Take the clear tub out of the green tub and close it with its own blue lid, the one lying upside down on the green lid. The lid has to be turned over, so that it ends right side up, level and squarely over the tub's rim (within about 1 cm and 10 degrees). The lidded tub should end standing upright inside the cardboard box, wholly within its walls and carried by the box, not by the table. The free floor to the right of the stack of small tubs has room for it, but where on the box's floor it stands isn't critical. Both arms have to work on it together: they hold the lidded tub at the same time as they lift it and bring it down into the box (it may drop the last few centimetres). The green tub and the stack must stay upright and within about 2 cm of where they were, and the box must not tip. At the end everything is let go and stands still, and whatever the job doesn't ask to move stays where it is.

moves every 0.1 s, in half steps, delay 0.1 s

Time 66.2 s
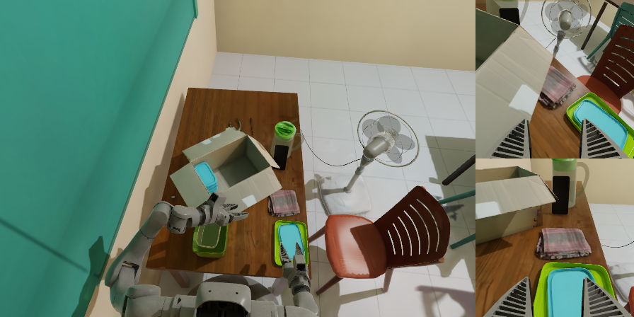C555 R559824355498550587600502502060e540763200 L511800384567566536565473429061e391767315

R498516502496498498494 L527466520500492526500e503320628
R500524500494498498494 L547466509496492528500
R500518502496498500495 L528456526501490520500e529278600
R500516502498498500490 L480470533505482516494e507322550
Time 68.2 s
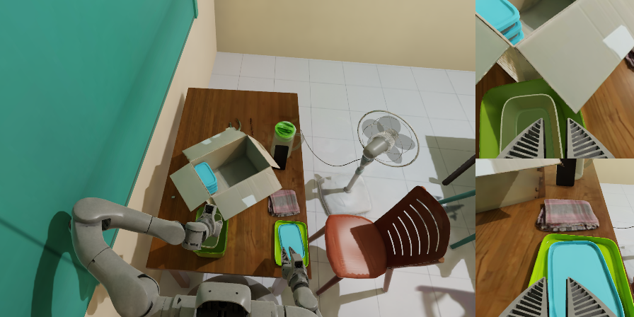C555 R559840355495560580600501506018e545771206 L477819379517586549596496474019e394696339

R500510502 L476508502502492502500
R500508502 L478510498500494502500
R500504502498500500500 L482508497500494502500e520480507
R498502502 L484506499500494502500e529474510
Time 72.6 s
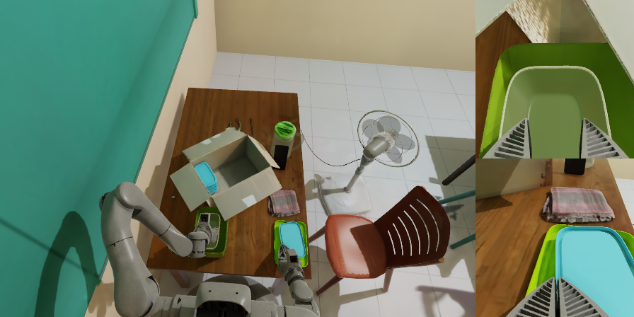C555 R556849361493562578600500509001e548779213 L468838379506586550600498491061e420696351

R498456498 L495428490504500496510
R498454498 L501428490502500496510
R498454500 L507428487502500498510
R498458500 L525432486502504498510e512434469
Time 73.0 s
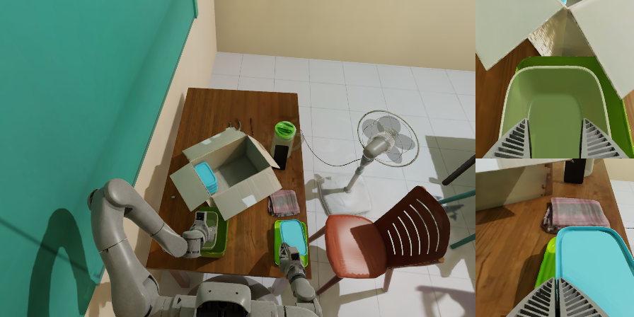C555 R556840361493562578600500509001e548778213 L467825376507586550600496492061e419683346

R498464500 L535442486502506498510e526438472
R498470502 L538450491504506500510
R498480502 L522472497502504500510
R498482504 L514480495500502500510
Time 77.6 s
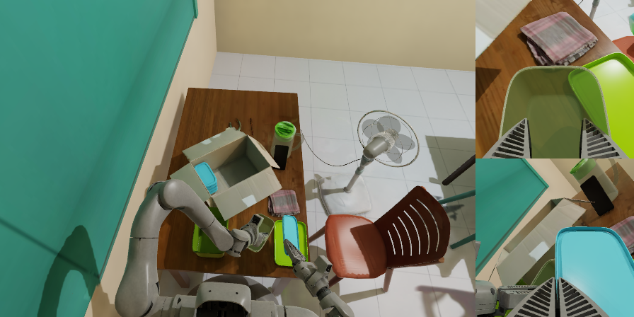C555 R554811354456525586571569516001e542782218 L531834374534584543583494445061e456692349

R500490496503500518500 L514554495501496508510
R502490496503500518500 L515556491498498506510
R500494496501500514500 L515546489498498504510
R500498498501500510500 L507532491498498504510
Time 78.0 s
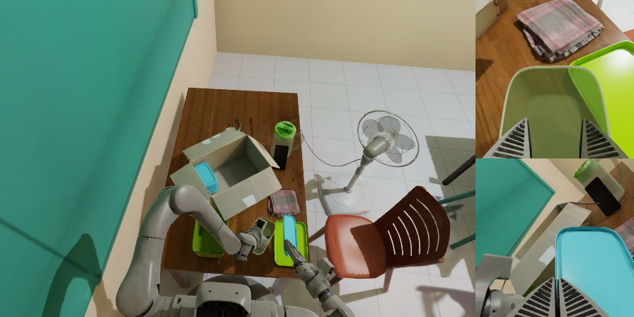C555 R554808353454518587563576518001e542782219 L534843374530585544585498447061e463700349

R498492496503500516500e508498495 L501528492498500504510
R500488494503500522500e508498495 L502526494500500502510
R499492492501500518500 L500526494500500502510
R499496492501500514500 L500518496500500500510
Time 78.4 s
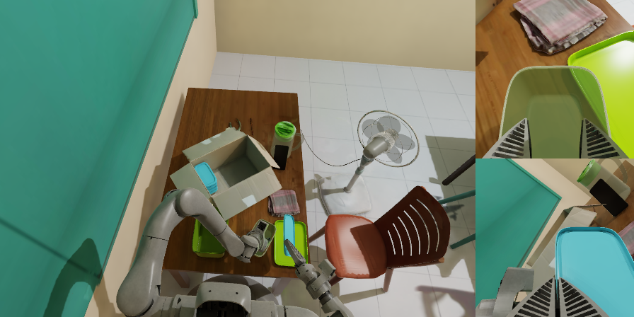C555 R554806353452510587553582520001e543783219 L534849373528586543585499448061e466704349

R498496494501500512500 L500510498500502500510
R500494496501500514500 L502504498500502500510
R500492496503500514500 L502504498500500500510
R500494496503500514500 L502504498500500500510
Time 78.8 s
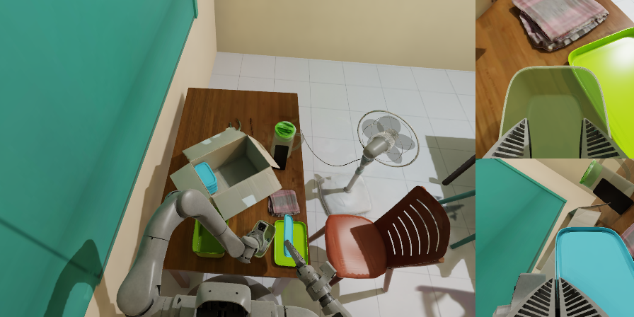C555 R553803352451504587546586521001e543783219 L534850373528586543585499448061e466706349

R498494496503500514500 L500504498500502500510
R496496498501500510500 L500502498500502500510
Re508498495 L500502498500500500495
Re510498495 L500502498500500500495
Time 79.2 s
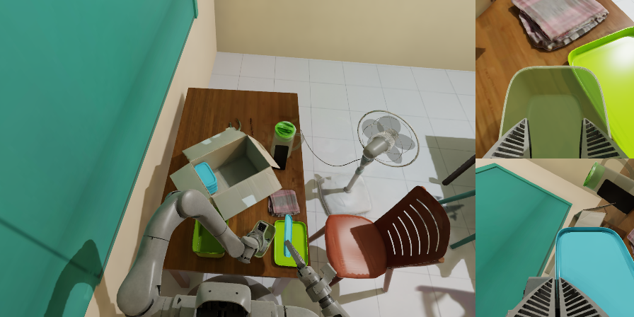C555 R553801351452498588539589523001e543783220 L534850373528586543585499447061e466706349

R500508498
R500508498
R500506498
R500504498
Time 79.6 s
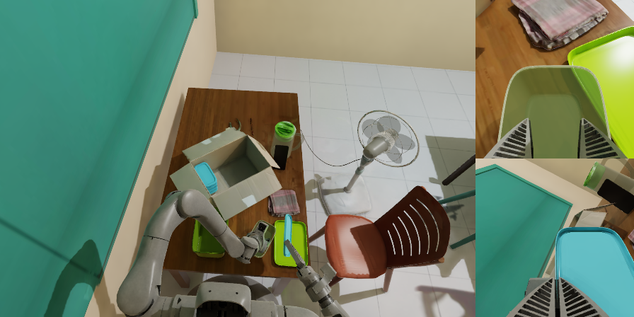C555 R553802351452498587538589523001e543783220 L534851373528586543585499447057e466706349

R500500500
hold
hold
hold
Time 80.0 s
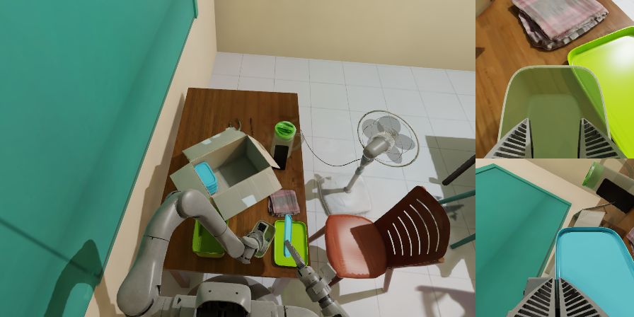C555 R553802351452499588539589522001e544783219 L534851373528586543585499447057e466706349

R498496498502500504500 L500470500506500498500
R498494496502500506500 L500438500510500493500
R500494498503500508500 L502424504511500491500
R500492496503500512500 L506422506511500485500
R498492496503500514500 L508420503509500481500
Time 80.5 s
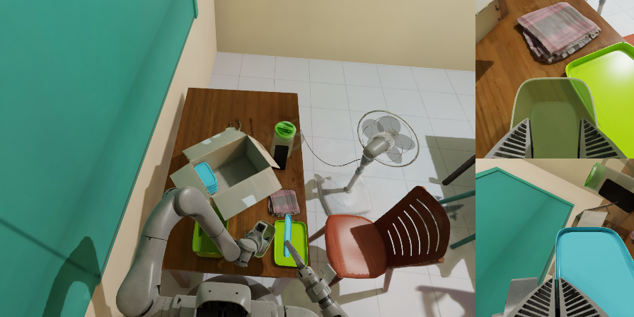C555 R553801350452496588535591524001e543783219 L534840372532581548585498447057e464701349

R498494500501500508500 L498452504503498488500
R498492500503500508500 L500470502497498482508
R498490498503500512500 L508470495494500470508e459496513
R498490498503500514500 L508466495492500464512e445506518
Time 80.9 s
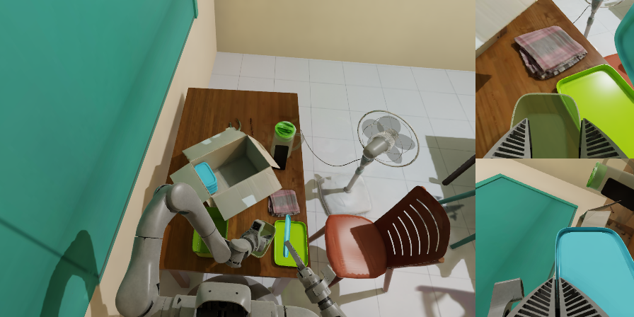C555 R553800350452492587529592525001e543783220 L536831371543576549583487447061e458697350

R498490498503500514500e506500500 L512464495492500464508
R498488498505500514500e506500500 L508468493490498465511
R500494496503500512500 L507470491488498465508
R500492496503500512500 L506470494490498465510
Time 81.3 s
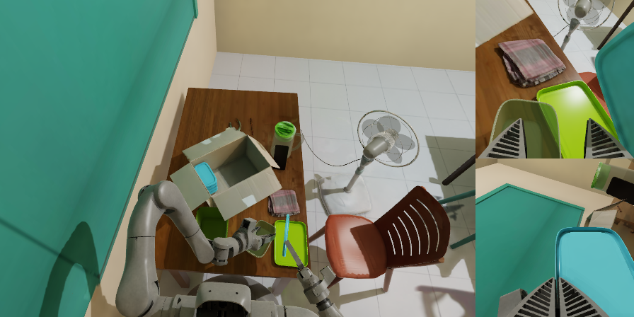C555 R553798349453486587521594527001e543783220 L538824369562566543576463447074e447701354

R498490496503498512500 L506470494490498465508
R498490496503498514500 L505470492490500465511e418554508
R498490496503500514500 L504470494490500465508e416558502
R498490498503500512500 L500478496488498467510
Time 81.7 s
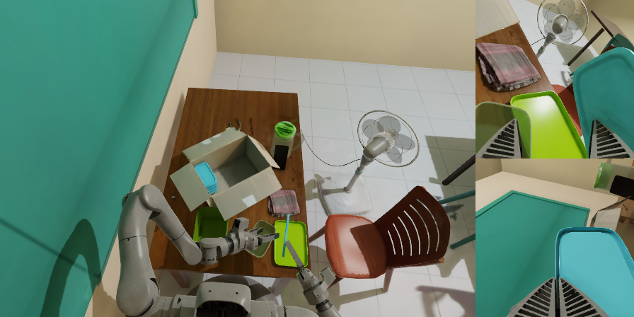C555 R553796348454481587513595528001e543784220 L541816367578550538563441450087e432710355

R498488498505500514500 L502478494488498467508
R498488498505500514500 L501478492490498465511
R498490498503500514500 L504476494490500465508
R498488496503500514500e504498496 L504474496490500465510
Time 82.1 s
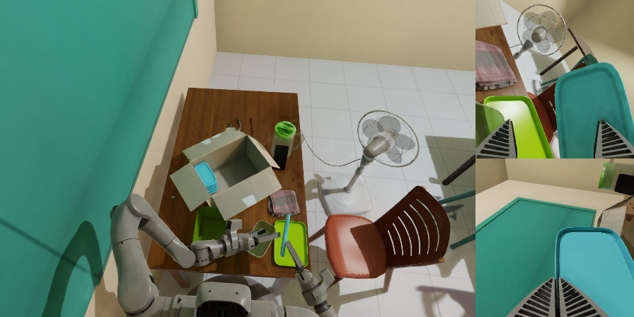C555 R553794348456475586505595530001e542784221 L542810364588531535545423454099e420722354

R498488496503500514500e506498496 L502480496488498467507
R500496496503500510500 L502484494488498471510
R500496496503500508500 L500488494490500477508e466556476
R502494498503500508500 L500490496493500480505e472546478
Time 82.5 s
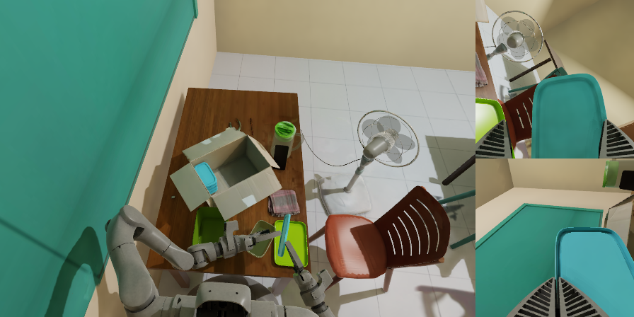C555 R553792347458470586498595532001e542784221 L544804363594512533525412460110e412733350

R500494500502500506500 L496500498495498488500
R498496500 L498500500495498490507
R498494500502500506500 L500494502497500488507
R500494498502500506500 L500496500495500490505
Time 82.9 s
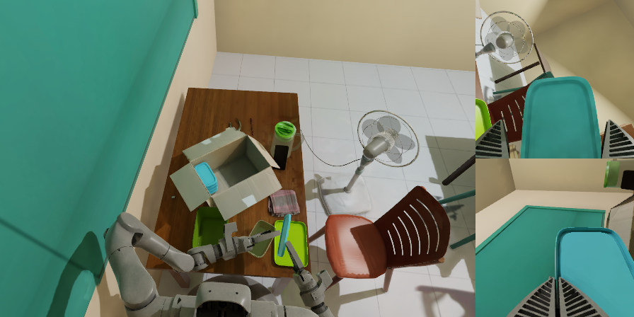C555 R553792347459468586495594533001e542784221 L544802362595503532516409462116e409739347

R500494498502500506500e508498495 L500496500495498490500
R500494500500500506500e508498495 L500492500497500488500
R500500498500500504500 L500494502495500488500
L500500504496500494500
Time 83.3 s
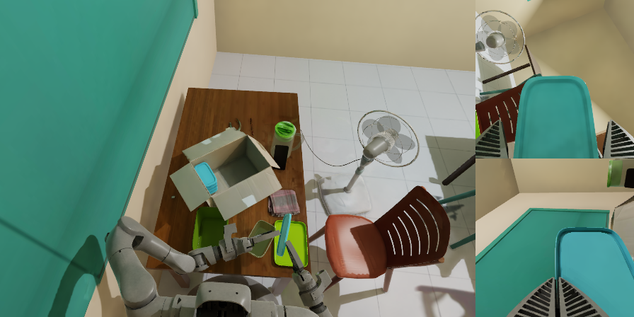C555 R553790347461466585491594534001e543784220 L545800361595496532508407464118e409743346

L498502502
L498500504
L498500504
L498500504
L498500504
L498500504
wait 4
L514500505
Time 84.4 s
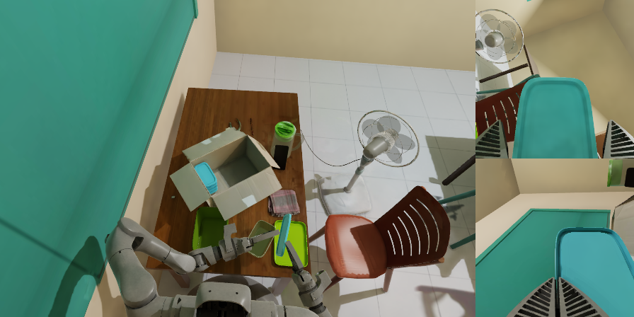C555 R553790346461465585491594534001e543784220 L545800361595495532507406466118e409744346

L525498508502498502500
L526500504
L522498502
L512502501
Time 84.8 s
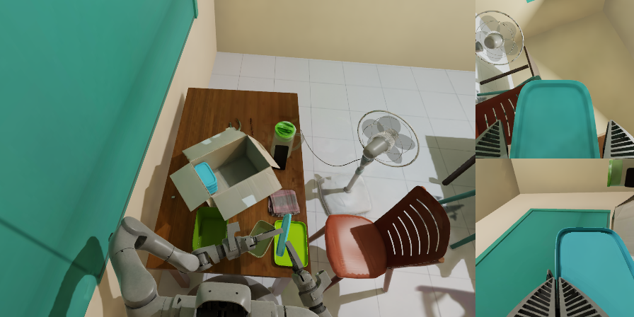C555 R553790346461465585491594534001e543784220 L549799363594495533508407465118e412745347

L510504499
L512502501
L514502499
L512502499
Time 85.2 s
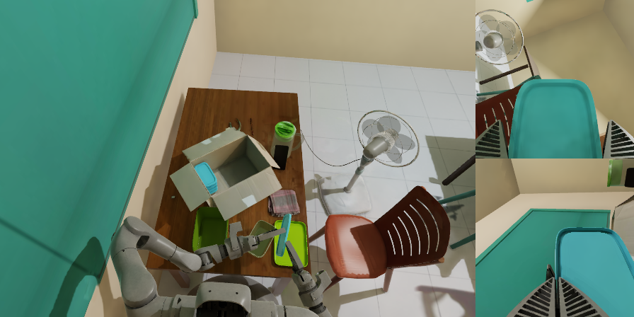C555 R553790347461465585491594534001e543784220 L551800363594495533508407465118e413745347

L510502499
L510502499
L508502499
L504502498
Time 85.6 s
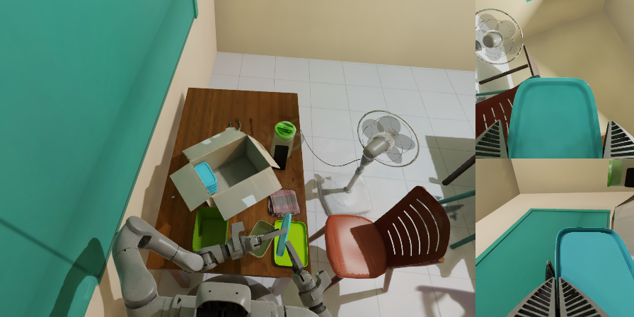C555 R553790347461465585491594534001e543784220 L553800363594495533508407465118e415746347

L502502500500500500495
L502502500500500500495
L502500498500500500494
L502500496498502500494
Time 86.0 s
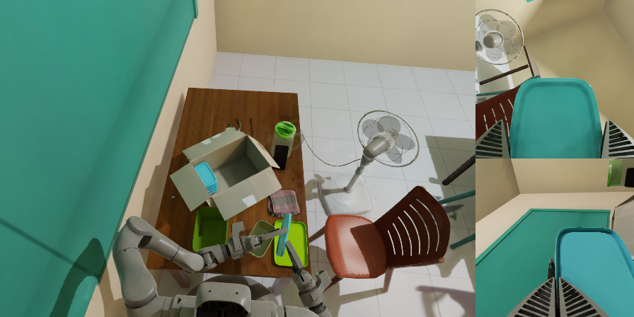C555 R553790347461465585491594534001e543784220 L553800363594496533508407465113e415746347

L502500498500500500494
L500498500500500500494
L500500498500500500494
L500500498500500500495
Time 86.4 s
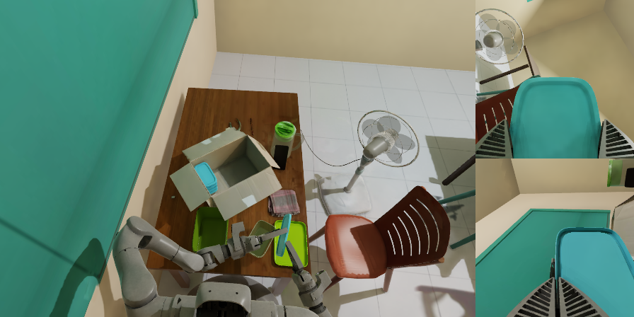C555 R553790346461465585491594534001e543784220 L553800363594496533508407465107e415746347

L500500498500500500495
L500500498500500500507
hold
hold
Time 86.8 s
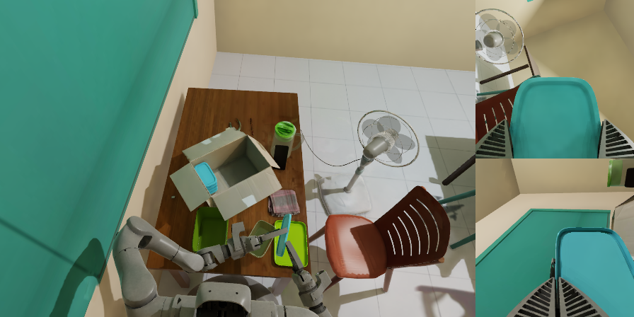C555 R553790346461465585491594534001e543784220 L553800363594496533508407465107e415746347

hold
R500500500500500500523
R500500500500500500523
R500500500500500500514
hold
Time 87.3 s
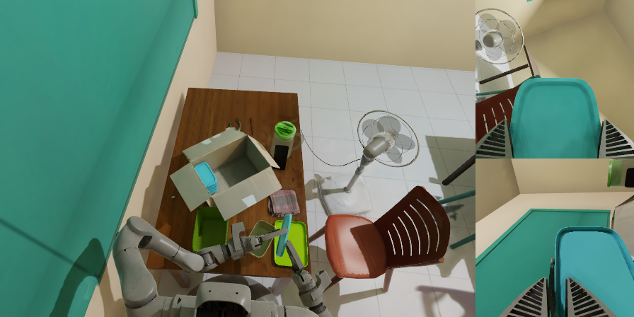C555 R553790346461465585491594534021e543784220 L553800363594496533508407465107e415746347

hold
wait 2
R517508485 L492500503
R534514470 L484498505
R522528474497500484500 L481498519501500514500
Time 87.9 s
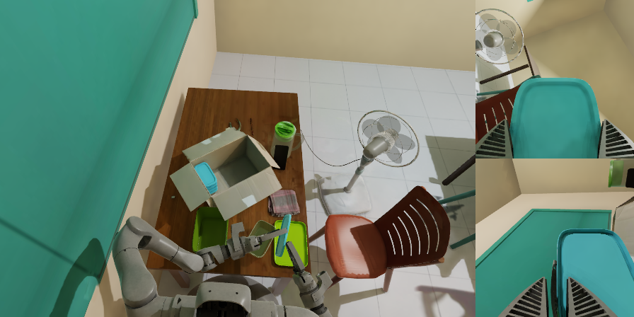C555 R555791345461464585490593535022e544783220 L552800363594496533508407465107e414745348

R499536486496498468500 L482500533502500528500
R493532492497500462500 L485490545504500532500
R495532492498500464500 L485488547504500534500
R495532490496500464500e518476469 L483490547504500534500
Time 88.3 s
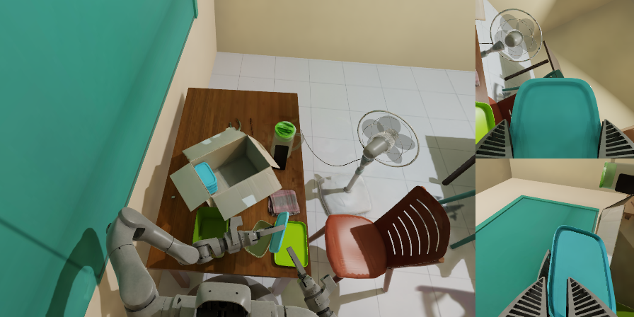C555 R555798342454476585510594532022e547781217 L548802368593514533526410465107e411732350

R495532490495500462500e518472467 L483490545504500532500e484412501
R491536489495500462500 L483492543504500532500e486420497
R491534491498500464500 L483490543504500532500
R493534492498500464500 L485490545504500534500
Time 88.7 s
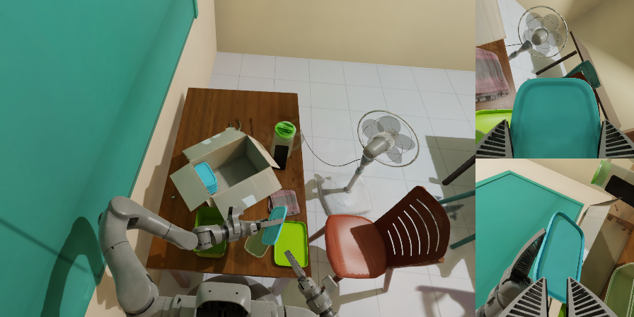C555 R553805340449491586534589530022e549777212 L544803376587536534547419465106e410714351

R493532492498500464500 L487490543504502534500
R495530490498500464500e502474474 L486492535506502532500
R499530490500500464500e502474474 L484496537506502532500e522440495
R501534488502498464509 L484508523506502532500
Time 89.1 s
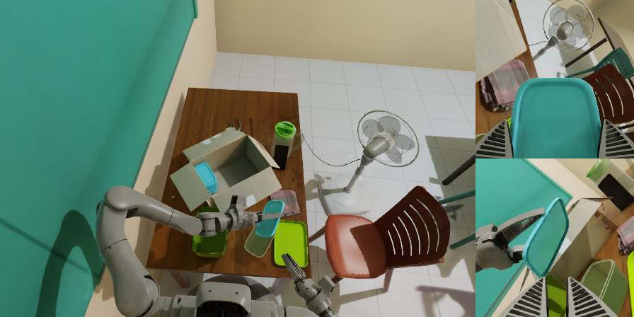C555 R552813339449506586556578528022e548773208 L540804384576555534565434463106e413699350

R505532490502498466509 L479520511508502534500
R509530491504498468527 L477532492510504531500
R511528491506498468524 L477540480512504531500
R515526491506498470535 L474548468512506527500
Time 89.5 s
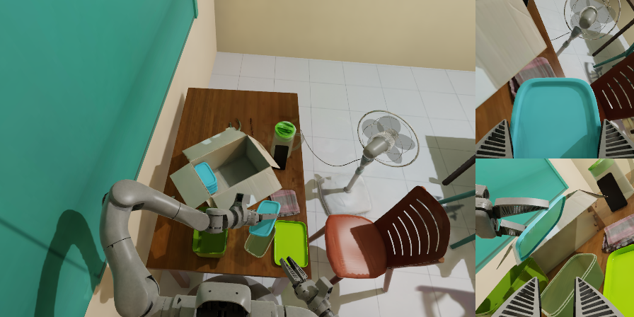C555 R553820337450517585573560531045e548770205 L535810385562569537578453459106e420692350

R517524489506498474525 L477548461514506523500e539516511
R515520491505500480513 L482540467511504519500e531522512
R513518491505500480525 L483546459507504520500
R515520491505498480524 L481546461509504519500
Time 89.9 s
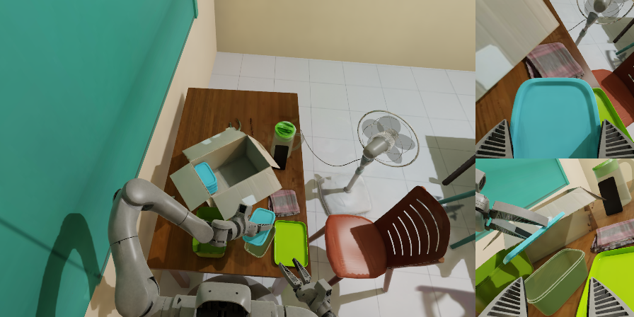C555 R556825336452523585582545535079e547770204 L530819379551575542583470453106e429694352

R516520493505498482513 L483544463507506518500
R510512495503500488500 L492526476505504510500
R508506497503500490523e506496496 L493520482505502508500
R508508497503500490523e508496495 L491522481505502510500
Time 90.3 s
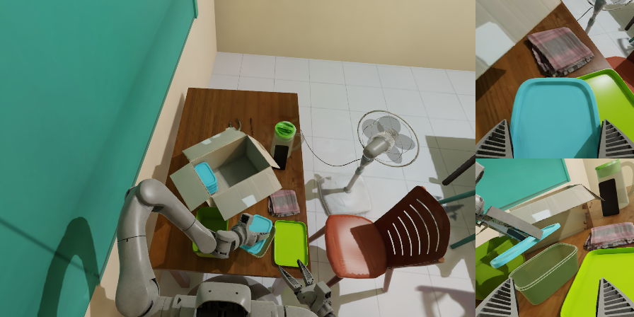C555 R558828334454526585587534537101e546769204 L526827373544578545585481450106e438697354

R508512495503498490513 L493522480505502510500e550498497
R506510496501498492500 L493518484505502508500e550492493
R504506498502498494500 L495512490502502506500
R504504500502500494500 L495508492502502504500
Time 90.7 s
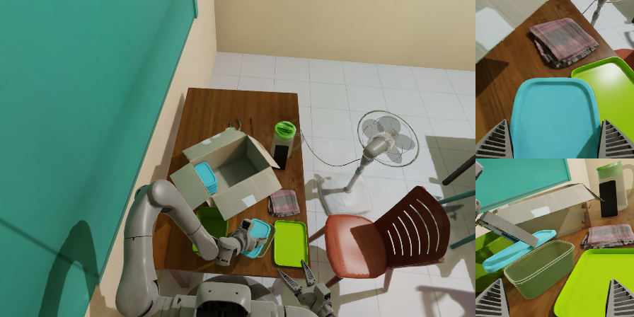C555 R559830334455527585588528538118e547769204 L525831370540579546585487449106e446697353

R504504500 L494508496502500504500e534490492
R504502500502500496500 L498508494502500504500e541488489
R504504500 L500502496
R504504500502500496500 L498504496502502504500
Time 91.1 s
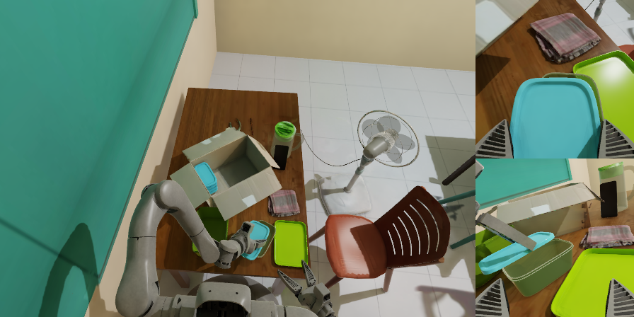C555 R560831333455528585589525539118e547769204 L523833368538580547585490448106e451697352

R504502500 L496506496e531492490
Le527490490
L502496502
hold
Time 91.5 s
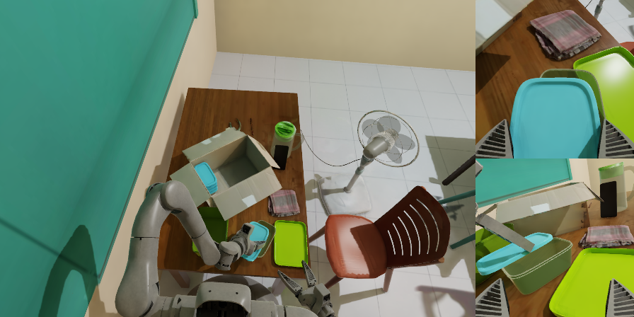C555 R560831333455528585589524539118e547769204 L523834367537580547585491448106e456696351

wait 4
L523506512504500500500
L540512523506500498500
L535512516
L527514510
